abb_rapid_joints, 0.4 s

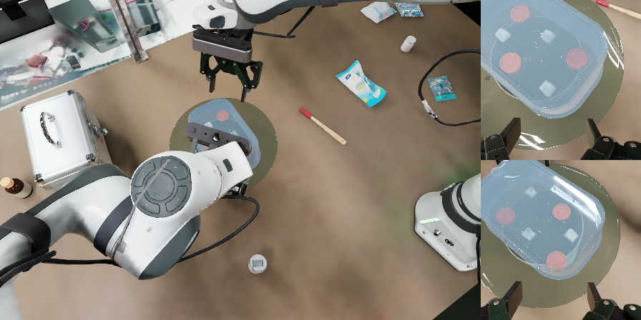R joints 12 26 21 -90 15 109 -105, 521 -121 248, -26 30 -92, 77 64 -1, 78. L joints -22 4 -36 -129 11 154 -17, 341 0 230, 25 -30 -92, -76 -64 1, 77. Camera 115 84 880, 34 -21 -92, -50 -86 1
T_ROB_R: MoveAbsJ [12.2,26.2,21.2,-89.7,15.2,109.3,-104.6], vmax, fine, tool0;
T_ROB_R: g_MoveTo 77.7;
T_ROB_L: MoveAbsJ [-22.1,4.2,-36.0,-128.5,11.4,154.3,-17.2], vmax, fine, tool0;
T_ROB_L: g_MoveTo 77.0;

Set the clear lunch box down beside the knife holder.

T_ROB_R: MoveAbsJ [12.5,26.0,21.4,-92.1,15.1,112.2,-105.5], vmax, fine, tool0;
T_ROB_R: g_MoveTo 78.0;
T_ROB_L: MoveAbsJ [-21.9,3.8,-36.2,-128.7,11.2,154.2,-17.2], vmax, fine, tool0;
T_ROB_L: g_MoveTo 77.8;
